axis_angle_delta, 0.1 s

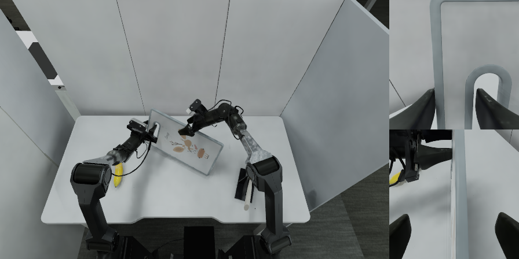R 445 23 236, 14 74 -66, 87 -41 -26, 80. L 499 187 173, 87 -40 -29, -45 -88 -13, 39. Camera -135 -1 1050, 57 -2 -82, 0 -100 2

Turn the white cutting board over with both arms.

right position: 0.0 0.0 0.0; rotation: 0.41 -0.74 0.53 0.1; gripper: 7.6
left gripper: 0.0
